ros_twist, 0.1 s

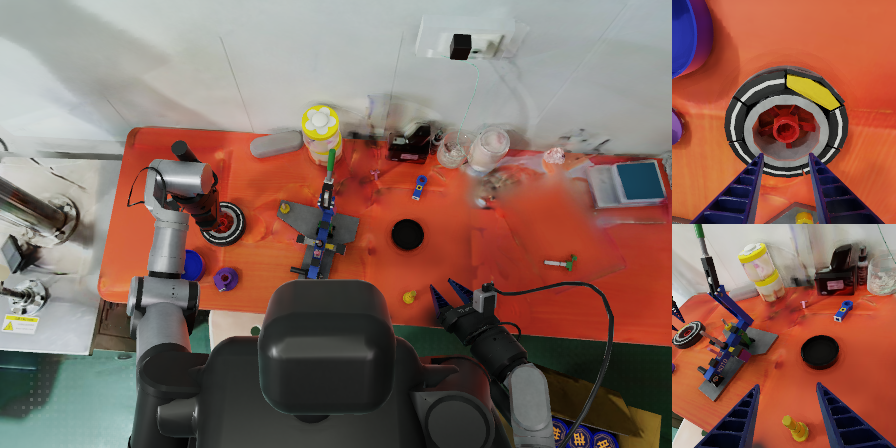R 225 -280 214, 82 41 -39, 31 -90 -30, 50. L 443 280 73, 0 -1 -100, 100 10 0, 41. Camera 41 -34 1244, 31 0 -95, -1 -100 0

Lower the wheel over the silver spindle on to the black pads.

right_twist: {linear: {x: 0.000, y: 0.000, z: 0.000}, angular: {x: 0.00, y: 0.00, z: 0.00}}
right_gripper: {position: 0.051}
left_twist: {linear: {x: -0.002, y: -0.006, z: -0.003}, angular: {x: 0.00, y: 0.00, z: 0.00}}
left_gripper: {position: 0.040}
